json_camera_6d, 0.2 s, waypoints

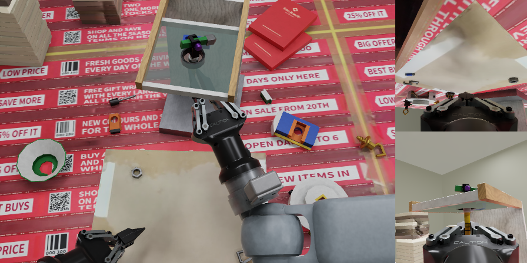R -7 -99 715, -40 -89 22, 90 -34 27, 10. L -104 183 798, 67 -24 70, -65 -64 40, 0. Camera 840, 0 -51 -86
{"right": {"position": [-0.007, -0.099, 0.715], "rotation": [0.163, -0.304, -0.939, 0.903, -0.337, 0.266], "gripper": 0.010}, "left": {"position": [-0.104, 0.183, 0.798], "rotation": [-0.353, 0.732, 0.583, -0.655, -0.638, 0.404], "gripper": 0.000}}

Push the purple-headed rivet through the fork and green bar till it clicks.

{"right": {"position": [-0.007, -0.096, 0.718], "rotation": [0.163, -0.305, -0.938, 0.902, -0.339, 0.267], "gripper": 0.000}, "left": {"position": [-0.104, 0.183, 0.798], "rotation": [-0.353, 0.731, 0.584, -0.654, -0.639, 0.406], "gripper": 0.000}}
